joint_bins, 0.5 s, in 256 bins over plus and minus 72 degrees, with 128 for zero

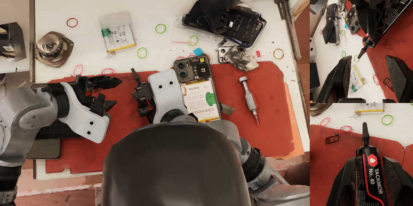R joints -17 -12 33 -37 67 55 -61, 247 17 50, 71 36 -61, 31 -93 -20, 31. L joints -15 48 -1 -25 9 -17 -71, 235 74 101, 27 -73 -62, -61 36 -70, 41. Camera 44 20 731, 26 -3 -97, -10 -100 0

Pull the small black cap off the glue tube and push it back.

115 97 117 125 142 145 164 0 128 128 128 128 128 128 128 125
